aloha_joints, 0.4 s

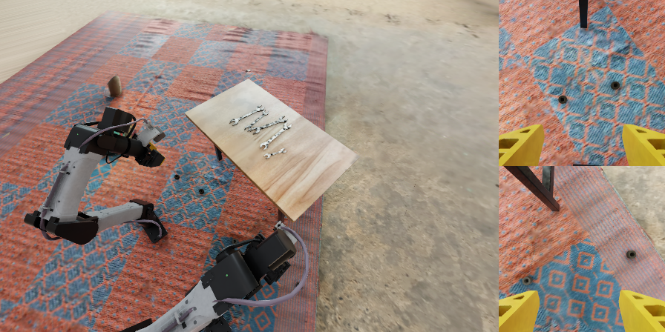R joints -8 69 84 -75 -4 -9, 264 -244 292, 50 1 -87, 4 -100 0, 57. L joints 31 56 78 -83 14 24, 188 285 296, 53 3 -84, 6 -100 0, 57. Camera 148 -276 909, 36 40 -84, 75 -67 0
[0.538, 0.985, 1.369, -1.445, 0.251, 0.421, 0.60, -0.145, 1.199, 1.461, -1.317, -0.077, -0.155, 0.60]

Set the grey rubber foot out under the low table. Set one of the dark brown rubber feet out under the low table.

[0.897, 0.844, 0.991, -1.258, 0.578, 0.816, 0.60, 0.120, 0.927, 1.066, -1.079, 0.104, 0.116, 0.60]
